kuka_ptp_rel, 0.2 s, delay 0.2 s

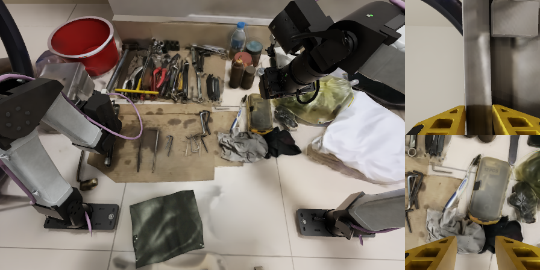R joints 38 90 88 -66 11 24, 299 -168 231, 41 8 -91, 20 -98 0, 32. L joints -12 114 25 72 -77 69, 322 459 99, 40 91 -7, 3 -9 -100, 22. Camera -32 2 617, 46 2 -89, 3 -100 -1

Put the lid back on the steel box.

R: GRIP(31.2)
L: PTP_REL {A1 0.00, A2 0.29, A3 0.06, A4 0.42, A5 -0.05, A6 -0.04}
L: GRIP(0.0)
